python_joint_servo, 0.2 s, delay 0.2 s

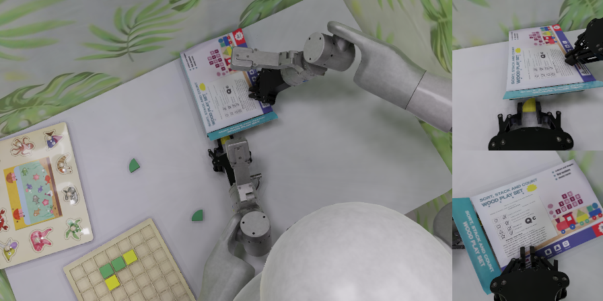R joints 39 47 -57 -86 24 39 41, 472 -155 51, 25 45 -86, 89 -45 2, 8. L joints 2 8 57 -89 -21 11 45, 395 -44 24, 88 -17 -45, -19 -98 0, 23. Camera 120 92 1124, 23 -11 -97, -44 -90 0
right.servo_j([0.686, 0.825, -0.989, -1.499, 0.415, 0.685, 0.707])
right.gripper.move(0.008)
left.servo_j([0.031, 0.134, 1.003, -1.559, -0.369, 0.186, 0.780])
left.gripper.move(0.023)

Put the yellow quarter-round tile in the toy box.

right.servo_j([0.681, 0.820, -1.000, -1.493, 0.413, 0.688, 0.714])
right.gripper.move(0.010)
left.servo_j([0.012, 0.131, 0.998, -1.536, -0.371, 0.175, 0.761])
left.gripper.move(0.012)
